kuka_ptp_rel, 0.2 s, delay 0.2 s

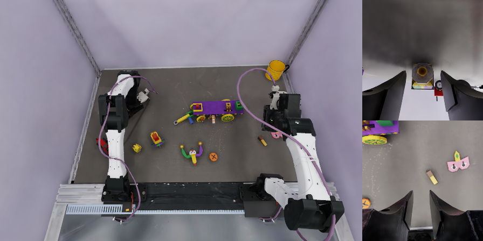R joints -4 57 56 -51 -1 0, 246 -320 182, 62 -3 -79, -6 -100 -1, 26. L joints -3 141 119 -80 -13 44, 405 355 20, -20 24 -95, -74 -67 -1, 55. Camera -162 12 954, 49 4 -87, 0 -100 -4

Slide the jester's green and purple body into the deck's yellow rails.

R: GRIP(25.5)
L: PTP_REL {A1 0.00, A2 0.15, A3 -0.24, A4 0.25, A5 0.03, A6 0.06}
L: GRIP(55.7)
